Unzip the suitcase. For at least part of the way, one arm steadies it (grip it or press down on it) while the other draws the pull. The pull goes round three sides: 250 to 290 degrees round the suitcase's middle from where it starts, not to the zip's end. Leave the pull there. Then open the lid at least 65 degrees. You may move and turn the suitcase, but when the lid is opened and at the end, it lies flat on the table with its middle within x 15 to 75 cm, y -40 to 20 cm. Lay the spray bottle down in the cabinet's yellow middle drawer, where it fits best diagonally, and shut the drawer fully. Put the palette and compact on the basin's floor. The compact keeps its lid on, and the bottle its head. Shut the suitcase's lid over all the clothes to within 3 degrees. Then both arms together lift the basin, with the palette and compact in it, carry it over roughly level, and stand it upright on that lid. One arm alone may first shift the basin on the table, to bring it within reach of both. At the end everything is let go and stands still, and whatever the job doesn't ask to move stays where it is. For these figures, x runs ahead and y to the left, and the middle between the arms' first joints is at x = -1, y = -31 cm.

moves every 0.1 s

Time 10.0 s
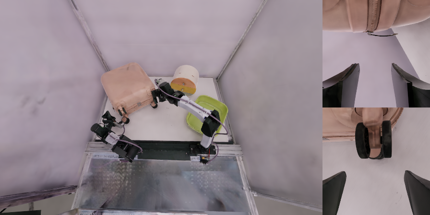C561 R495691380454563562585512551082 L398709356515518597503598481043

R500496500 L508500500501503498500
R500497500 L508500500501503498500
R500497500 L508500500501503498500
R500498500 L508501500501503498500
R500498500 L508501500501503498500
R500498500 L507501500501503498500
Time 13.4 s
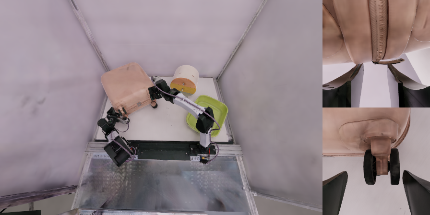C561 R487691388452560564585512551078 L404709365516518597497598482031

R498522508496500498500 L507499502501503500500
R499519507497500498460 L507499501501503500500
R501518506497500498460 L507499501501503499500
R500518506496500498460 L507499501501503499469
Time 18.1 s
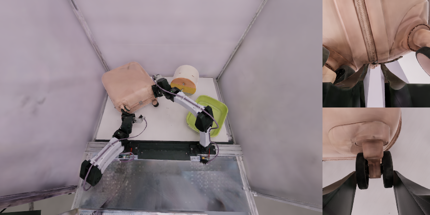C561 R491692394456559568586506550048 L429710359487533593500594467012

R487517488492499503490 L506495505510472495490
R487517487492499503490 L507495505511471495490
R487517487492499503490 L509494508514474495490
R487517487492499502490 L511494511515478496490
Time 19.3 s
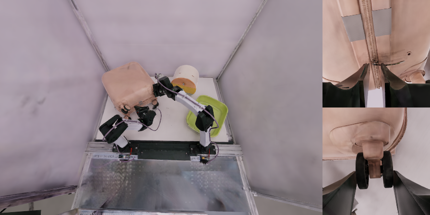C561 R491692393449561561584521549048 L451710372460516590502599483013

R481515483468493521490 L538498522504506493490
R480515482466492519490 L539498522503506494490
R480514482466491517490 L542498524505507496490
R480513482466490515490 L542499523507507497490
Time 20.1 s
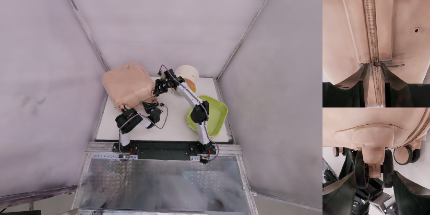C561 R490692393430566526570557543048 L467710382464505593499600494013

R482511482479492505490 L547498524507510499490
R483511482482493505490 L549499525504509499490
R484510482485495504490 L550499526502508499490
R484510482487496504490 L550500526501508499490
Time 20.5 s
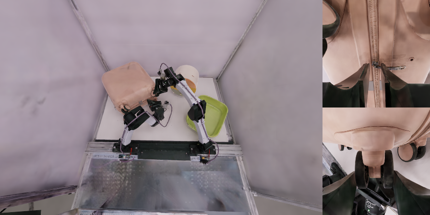C561 R489692393428567518567561542048 L476709388466500594499600499013

R484510482488497503490 L540500519500507499490
R484510483488497503490 L535501520499505500490
R484510483488497503490 L531501520499503500490
R484510483488497503490 L531501521499501500490
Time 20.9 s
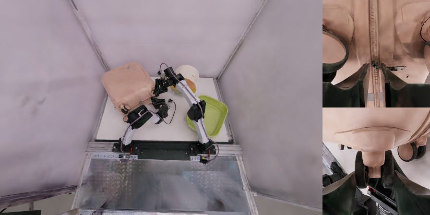C561 R489692393428567517567561542048 L485709394467500594499600500013

R484510482489498503490 L523501516
R484510483489498504490 L515501515
R484510483489498504490 L510501514499499500490
R484510483489498504490 L509501515
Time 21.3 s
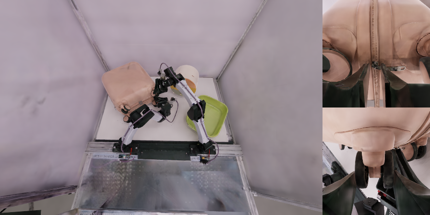C561 R489692393428567517567562541048 L489709397467500594499600499013

R484510483489498503490 L507501516
R484510483489498503490 L504502515499498500490
R484510483489498503490 L503502515
R484510483489498503490 L503502516499497500490
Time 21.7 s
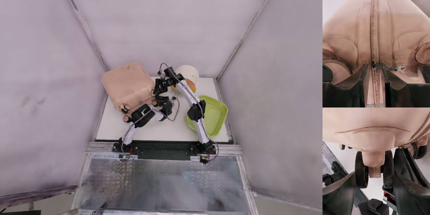C561 R489692393428567517567562541048 L492709399467500594499600499013

R484510483489498503490 L501502514
R484510483489498503490 L499502512
R484510483489498503490 L497502509
R484510483489498503490 L496502508
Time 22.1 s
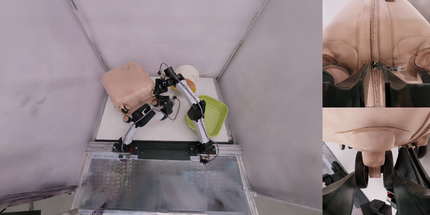C561 R489692393428567517567562541048 L493709401467501594499600499013

R484510483489498503490 L496502508
R484510483489498503490 L497502506
R484510483489498503490 L497502504
R484510483489498503490 L496502503
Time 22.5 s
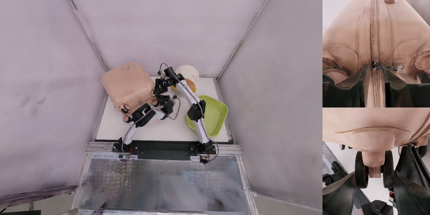C561 R489692393428567517567562541048 L493709402466501594499600498013

R484510483489498503490 L496502502
R484510483489498503490 L496502502
R484510483489498503490 L496502502
R484510483489498503490 L496502502
R484510483489498503490 L496502502
R492505491495499501490 L498501501500499500518
R500500500500500500490 L500500500500500500518
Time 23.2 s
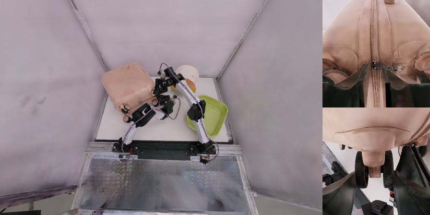C561 R489692393428567517567562541048 L494710403468501595499600498021

L500500499500500500516
L496497495501496500500
L490494484500486499500
L487493476500477499500
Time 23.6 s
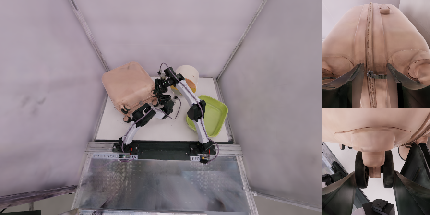C561 R489692393428567517567562541048 L496712404471503596499600496029

L479492463497473497500
L471492452495471496500
L461490444492482495500
L451478440493491493500
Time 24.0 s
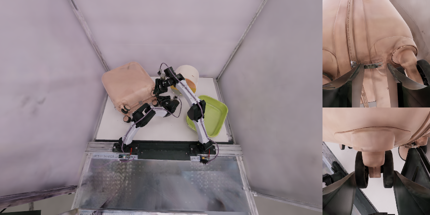C561 R489692393428567517567562541048 L493717399460517590505599484029

L453467448498493495500
L465466462503495496500
L474473470503500494507
L469484465498506494507
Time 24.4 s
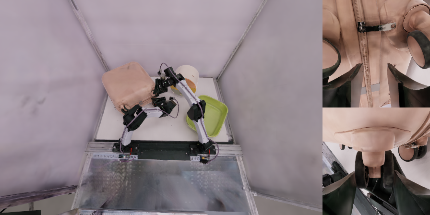C561 R489692393428567517567562541048 L483713389462526589514596477033

L470483467499505497505
L474468470501506490500
L477463473501506486500
R505507487499501497490 L474466470499505485508
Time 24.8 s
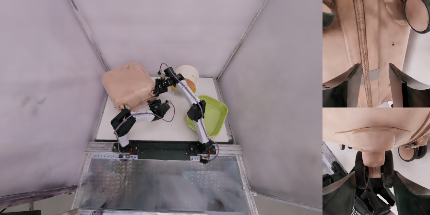C561 R489692393428567517567562541048 L476710381475538589522592467037

R510514475499503495490 L475464472498503485508
R513518469499504493490 L481468479499501487506
R518523460500505489490 L481470480497499487506
R523528452498505485490 L480468482496496486505
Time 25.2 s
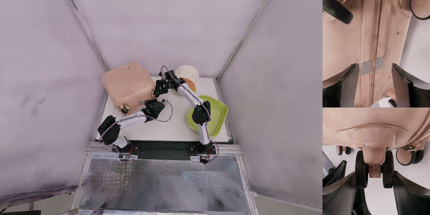C561 R490692391428564528569559543048 L474702375489547587537584459046

R526530451502505481490 L483459483496494483508
R529532452505504477490 L487448486498492480505
R531533456507502473490 L486447486498491478508
R532534458509500471490 L482453484497490479505
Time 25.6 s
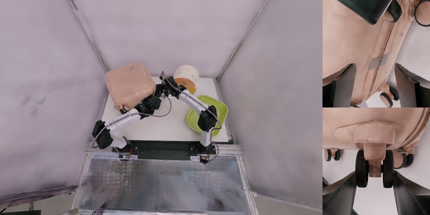C561 R492693385438564546578546542048 L474690372499556583556569454054

R534534459508498468490 L476461481496488480508
R536535459508497466490 L474465479496488481505
R537534454507496464490 L471469478496487481507
R538533450506496462490 L468470478496486481500
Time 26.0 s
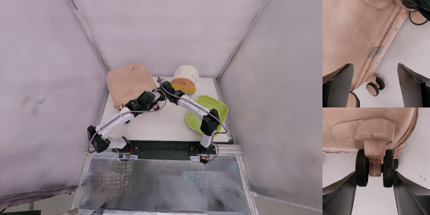C561 R493693382452562561587525543048 L470683366506564577573549453062

R534530439502497467490 L466474478496486482505
R529528430497498472490 L466477479497486483500
R528528437493496477490 L473483485500490490500
R525527440490495480490 L478486489501491494500
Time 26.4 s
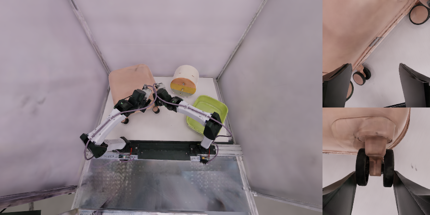C561 R494693374464560571592511538048 L463679360511569572585531457065

R516524437489496484490 L478485490501491493500
R507521430488498487490 L473483489500489490500
R504520428488498489490 L470480489502489490500
R495518427487499492490 L470478486502489489506
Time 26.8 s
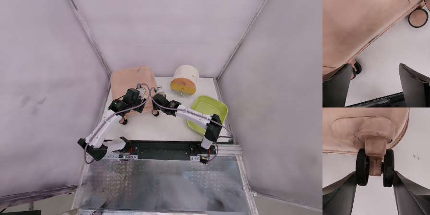C561 R493693366471560574595509530048 L458677356514572568591517463066

R488517428487500494490 L471479484501490488506
R485516432487499494490 L473483487501490490505
R478515433485502494490 L471484485499490489500
R473514437484504494490 L472484483499491489500
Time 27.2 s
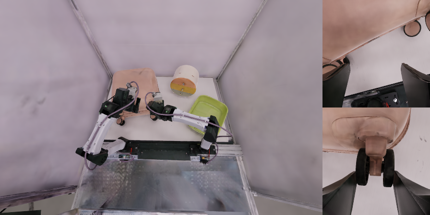C561 R488693355479563575598509519049 L451674352519574565596501471071

R475514444484502495490 L476485486500492491500
R482514454486499497490 L477486485500493491506
R491513464488496498490 L480488484499494491506
R496513469489494497490 L477489486499493492500
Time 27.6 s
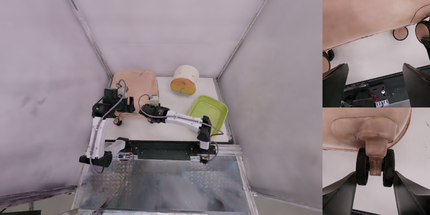C561 R484693349484566574599509513049 L445671348524574563597484482077

R497513471490493496490 L483491489501496497500
R497513471490493496490 L487492489502499499500
R497513471490493496490 L488493490503500500500
R497513471490493496490 L485493492503499501500
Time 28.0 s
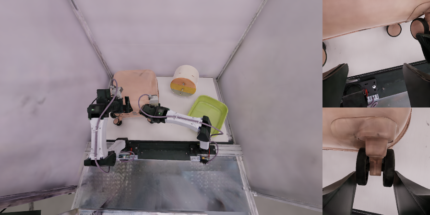C561 R484693349485566574599509512048 L442670345528574561596473488077

R497513471490493496490 L484493493503499502500
R497513472490492496490 L487494493503500503500
R497513472490492496490 L486495493502500503500
R497513472490492496490 L486497493502500503500
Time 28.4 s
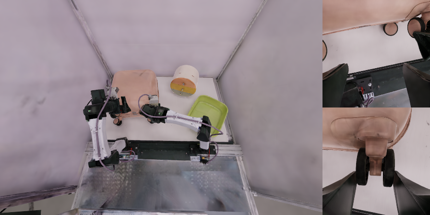C561 R483693349485566574599509512048 L440668343531573561594467491077

R497513472490492496490 L488498495502501504500
R497513472490492496490 L491500497502502506500
R497513472490492496490 L493500498503503508500
R497513472490492496490 L492501499503502509500
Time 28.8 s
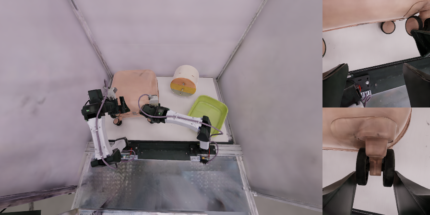C561 R483693349485566574599509512048 L439667342533572560593464492077

R497513472490492496490 L491501499503501509500
R497513472490492496490 L491501500504501509500
R497513472490492496490 L491501500504501509500
R497513472490492496490 L491500500504501509500
R497513472490492496490 L490501500504500509500
R497513472490492496490 L490501500504500509500
R497513472490492496490 L490501500504500509500
R497513472490492496490 L490501500504500509500
R497513472490492496490 L490501500504500509500
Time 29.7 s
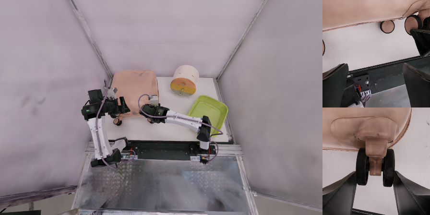C561 R483693349485566574599510512048 L440667342534572560593464491077

R497513472490492496490 L490501500504500509500
R497513472490492496490 L490501501503500509500
R497513472490492496490 L490502502502499508500
R497513472490492496490 L492502503501499506500
